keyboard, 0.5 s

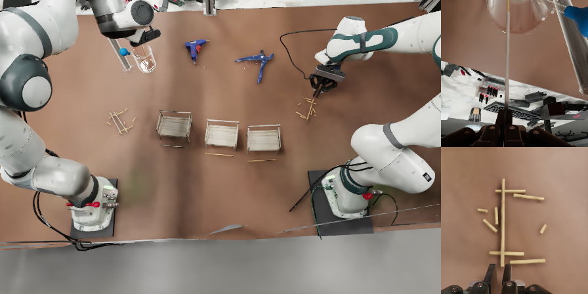R 455 1106 665, -16 91 -39, -93 0 37, 11. L -368 866 877, -38 68 62, -86 -1 -52, 3. Camera 1145, 0 94 34, 100 0 0

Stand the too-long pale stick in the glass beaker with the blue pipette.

R> x1 L> d7 f79 s11 x3
